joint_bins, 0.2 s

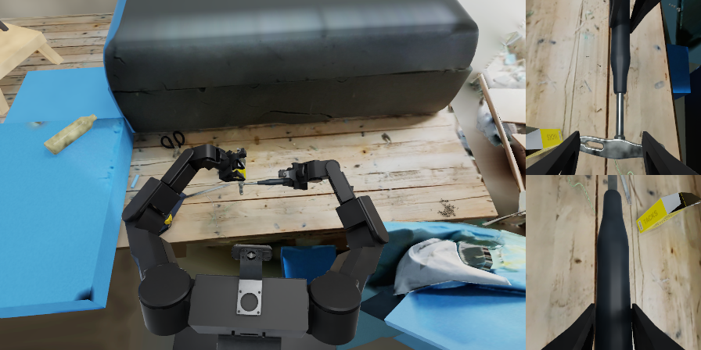R joints -55 26 41 -70 -28 71 39, 532 -93 178, 21 61 -76, 93 10 34, 29. L joints 62 -29 -54 70 72 -50 -64, 523 77 231, 9 -67 -74, -99 -14 1, 51. Camera -168 -41 1265, 55 3 -83, 5 -100 0

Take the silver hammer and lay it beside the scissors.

126 127 133 128 126 124 129 0 128 128 128 128 128 128 128 130
